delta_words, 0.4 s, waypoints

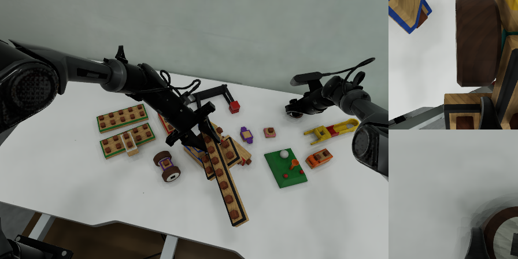R 342 616 514, -10 87 48, 98 0 20, 51. L 38 497 310, 70 65 -29, 71 -65 26, 31. Camera 643, 0 82 57, 100 0 0

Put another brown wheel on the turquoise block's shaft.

R left 34 up 77 near 21 tipnear 1 ccw 2 tipleft 7 close 41 L right 1 down 2 near 1 tipnear 1 close 31
